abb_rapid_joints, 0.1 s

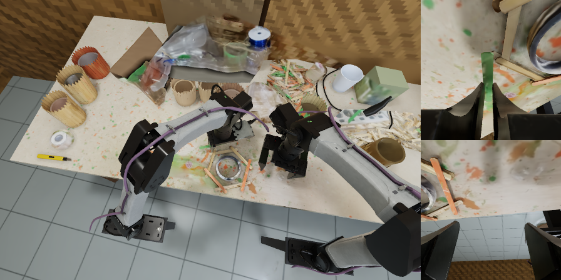R joints 32 101 79 -69 0 42, 236 -137 95, 0 -1 -100, -19 -98 1, 86. L joints -38 123 101 -66 0 31, 317 87 50, 1 -1 -100, -93 -37 0, 10. Camera 38 53 747, 39 6 -92, 15 -99 0
T_ROB_R: MoveAbsJ [31.6,100.9,79.2,-68.6,0.1,42.3], vmax, fine, tool0;
T_ROB_R: g_MoveTo 86.1;
T_ROB_L: MoveAbsJ [-37.9,123.3,100.5,-66.4,0.3,30.8], vmax, fine, tool0;
T_ROB_L: g_MoveTo 9.9;

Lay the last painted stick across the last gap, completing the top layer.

T_ROB_R: MoveAbsJ [30.2,97.6,77.8,-70.7,0.2,39.7], vmax, fine, tool0;
T_ROB_R: g_MoveTo 86.6;
T_ROB_L: MoveAbsJ [-41.3,128.0,109.1,-71.6,0.0,27.2], vmax, fine, tool0;
T_ROB_L: g_MoveTo 0.0;
